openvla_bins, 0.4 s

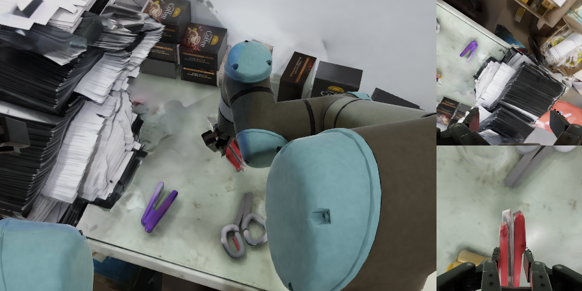R 25 3 1015, -9 44 89, -91 34 -26, 32. L -292 11 558, -11 12 99, -96 24 -14, 88. Camera 893, 0 -60 -80

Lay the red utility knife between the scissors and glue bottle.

173 171 97 130 160 173 0 128 128 128 128 128 128 255
